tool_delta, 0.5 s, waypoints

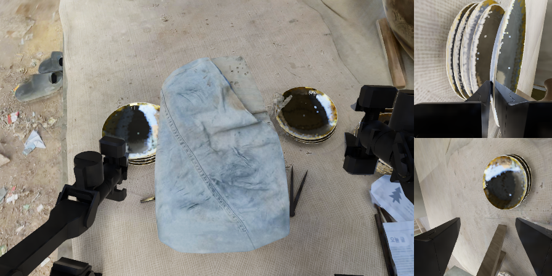R 338 526 343, 2 63 77, -2 77 -63, 62. L -220 715 341, 21 53 82, 11 -85 52, 1. Camera 823, 1 87 49, 100 -1 0

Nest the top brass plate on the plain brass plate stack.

R363500413516460471501 L499501500500500500499
